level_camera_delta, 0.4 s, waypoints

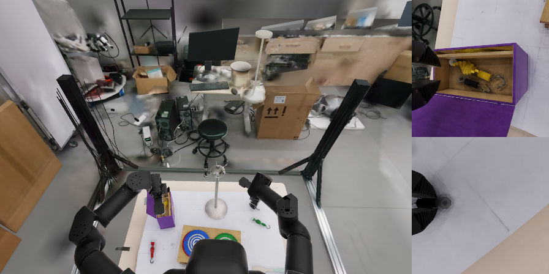R 294 1240 627, 0 100 0, 66 0 75, 13. L -250 1061 604, -6 94 32, -98 0 -18, 18. Camera 1256, 0 71 71, 100 1 0

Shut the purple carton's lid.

R501457501500500500487 L485429484500500499489
